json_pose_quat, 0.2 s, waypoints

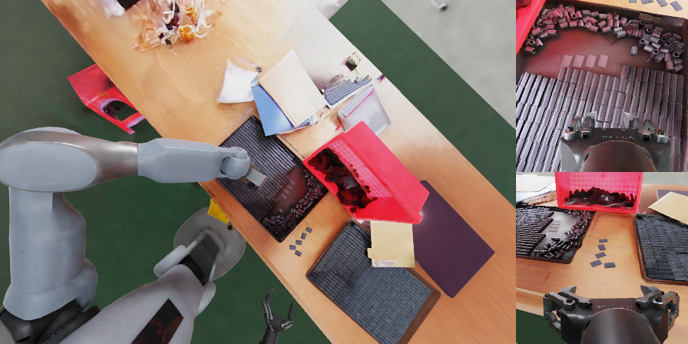R 299 -329 105, 78 22 -59, 26 -96 -1, 103. L 548 97 74, 11 -38 -92, -96 -27 0, 44. Camera 516 109 829, 7 6 -100, 76 -65 1
{"right": {"position": [0.299, -0.329, 0.105], "rotation": [0.065, -0.885, -0.116, -0.447], "gripper": 0.103}, "left": {"position": [0.548, 0.097, 0.074], "rotation": [0.122, 0.780, -0.592, 0.162], "gripper": 0.044}}

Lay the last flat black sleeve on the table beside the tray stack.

{"left": {"position": [0.559, 0.135, 0.074], "rotation": [0.116, 0.781, -0.593, 0.155], "gripper": 0.045}}
